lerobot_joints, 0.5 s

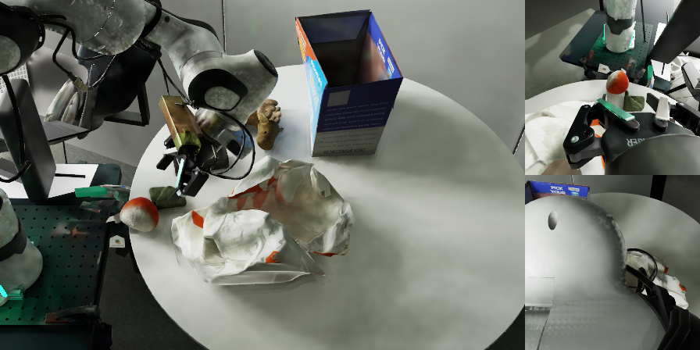R joints 9 9 12 -127 -2 97 0, 331 121 102, -59 -23 -77, -37 93 2, 88. Camera 548 -777 1179, -1 65 -76, 100 3 1
{"j1.pos": 8.6, "j2.pos": 9.5, "j3.pos": 12.3, "j4.pos": -127.2, "j5.pos": -1.9, "j6.pos": 97.1, "j7.pos": 0.0, "grip.pos": 100}

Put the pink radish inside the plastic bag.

{"j1.pos": 8.2, "j2.pos": 9.8, "j3.pos": 11.7, "j4.pos": -128.6, "j5.pos": -4.1, "j6.pos": 96.9, "j7.pos": -0.5, "grip.pos": 100}
